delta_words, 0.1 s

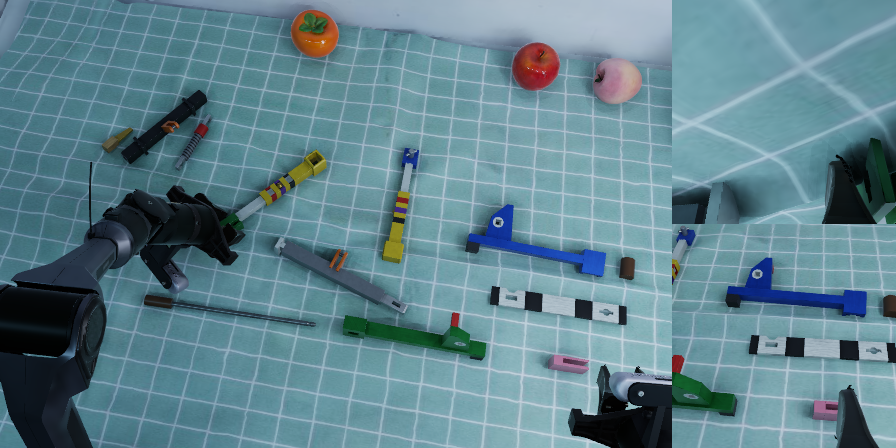R 316 785 168, 7 61 79, 100 0 -9, 31. L -167 1002 452, 40 85 34, -64 -1 77, 39. Camera 1022, 0 91 42, 100 0 0

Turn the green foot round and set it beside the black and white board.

R left 5 down 1 away 6 tipnear 1 cw 1 tipleft 3 open 5 L left 2 up 6 near 2 tipaway 0 open 1
